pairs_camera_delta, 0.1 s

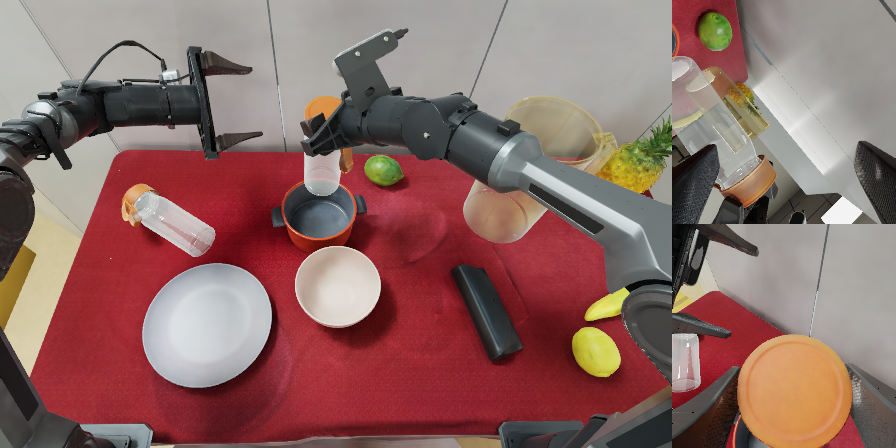R -13 -161 586, -55 -27 79, 77 -54 34, 68. L -140 -194 631, 87 -17 47, -13 -98 -12, 93. Camera 702, 2 -53 -85

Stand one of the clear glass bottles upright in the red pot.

R: position x=-8 y=+14 z=+3 rotation rx=-3.6 ry=+0.0 rz=-5.4 grip=-16 | L: position x=+0 y=+0 z=+0 grip=+1
